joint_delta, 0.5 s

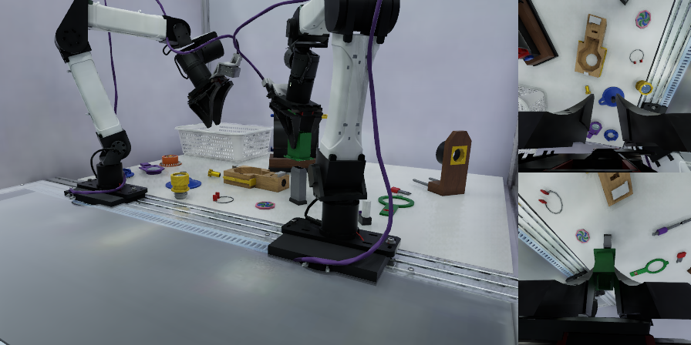R joints 40 79 68 -64 -6 -20, 189 -136 152, 12 24 -96, 87 -49 -1, 32. L joints -30 73 67 -59 24 47, 212 130 186, 13 -55 -83, -99 -16 -5, 45. Camera -598 -497 284, 83 50 -23, 51 -86 0

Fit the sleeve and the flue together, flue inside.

R496467451565503501468 L533476495470492504500
